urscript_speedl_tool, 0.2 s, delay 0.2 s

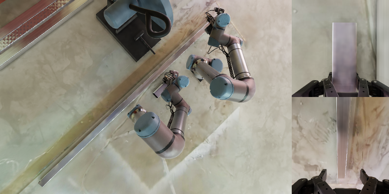R 789 1130 557, 35 88 32, -68 1 73, 80. L 467 1254 96, 0 100 0, -69 0 72, 51. Camera 1287, 23 97 0, 97 -23 0

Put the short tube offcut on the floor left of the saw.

speedl(in_tool([0.000, 0.000, 0.000, 0.00, 0.00, 0.00]), a=5) # right
rq_move(21) # right
speedl(in_tool([0.001, -0.001, -0.070, 0.00, 0.01, -0.03]), a=5) # left
rq_move(221) # left
